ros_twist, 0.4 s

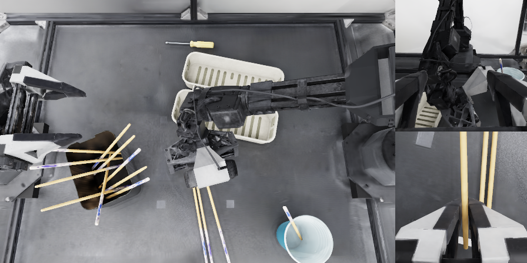R -43 -23 55, -46 -12 -88, -27 96 1, 4. L 7 168 334, 2 -100 4, -100 -2 2, 57. Camera -123 -4 691, 28 0 -96, 0 -100 0

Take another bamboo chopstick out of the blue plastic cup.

right_twist: {linear: {x: 0.006, y: 0.003, z: -0.059}, angular: {x: -0.04, y: 0.03, z: -0.09}}
right_gripper: {position: 0.000}
left_twist: {linear: {x: 0.000, y: 0.000, z: 0.000}, angular: {x: 0.00, y: 0.00, z: 0.00}}
left_gripper: {position: 0.057}
